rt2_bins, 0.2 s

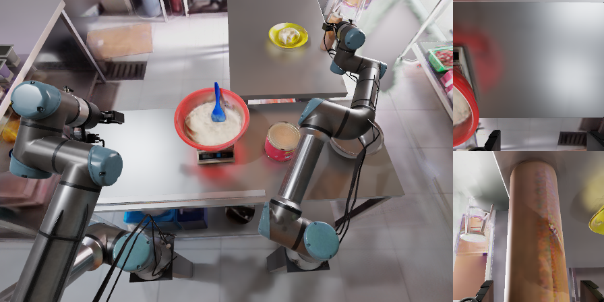R 1039 -611 239, 91 -11 -40, 12 99 0, 88. L 369 365 413, 46 1 -89, 0 100 2, 88. Camera -113 -4 1056, 48 -1 -88, -5 -100 -2

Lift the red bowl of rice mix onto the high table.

0 108 132 149 128 128 128 1 128 128 128 128 128 128 0
